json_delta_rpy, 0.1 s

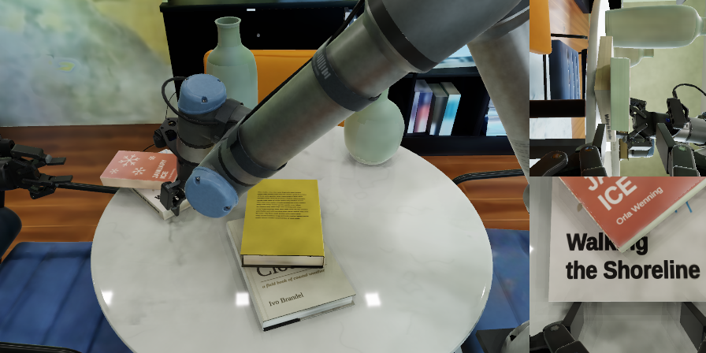R 422 76 16, 24 20 -95, 64 -77 0, 83. L 524 372 48, 3 -100 0, 0 0 100, 45. Camera -297 -59 616, 80 -3 -60, -5 -100 -3

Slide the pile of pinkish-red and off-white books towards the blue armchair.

{"right": {"position": {"x": 4.6, "y": 3.9, "z": 1.5}}}
